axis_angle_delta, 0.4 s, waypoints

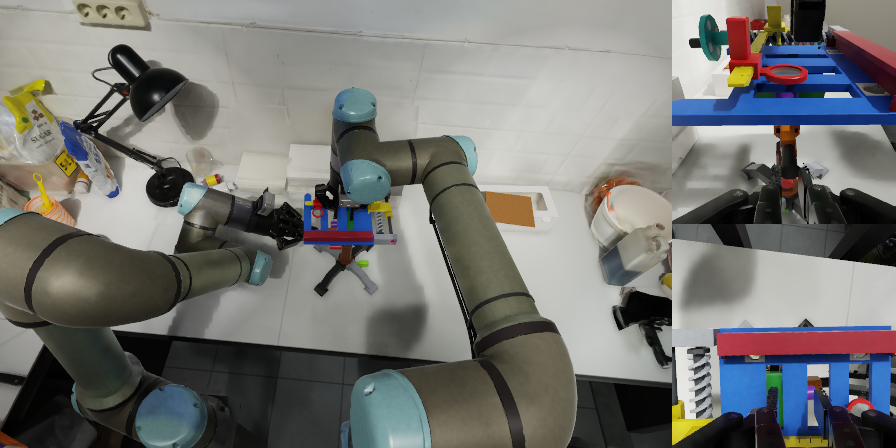R 444 -37 298, -1 4 -100, -9 99 4, 32. L 449 44 193, 9 -86 -50, -100 -10 0, 16. Camera -96 -38 1053, 56 2 -83, 6 -100 2

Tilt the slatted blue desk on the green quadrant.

right position: -0.1 0.1 -1.1; rotation: 0.73 0.68 0.07 0.2; gripper: 3.1
left position: 0.0 0.0 0.0; rotation: -0.43 0.90 0.01 0.1; gripper: 0.0
